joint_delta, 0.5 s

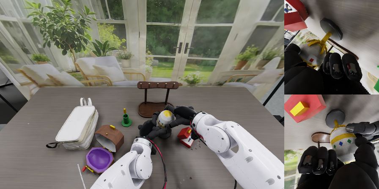R joints -78 -59 65 -88 -46 -5 19, 522 -136 115, 3 64 -77, -100 5 0, 68, tips -43 -105 210, -28 -192 207, -10 -118 108, 4 -116 107, 15 -113 96. L joints 73 -93 -46 -52 36 5 31, 519 -110 69, 29 -91 -28, 95 31 0, 73, tips -47 111 200, -27 197 196, -8 128 111, 4 125 96, 20 119 86. Camera 167 -8 616, 73 1 -68, 2 -100 0

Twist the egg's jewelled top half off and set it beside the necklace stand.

R615511460652532257502457t500500500 L502503500495500501497458t499501500i500500500
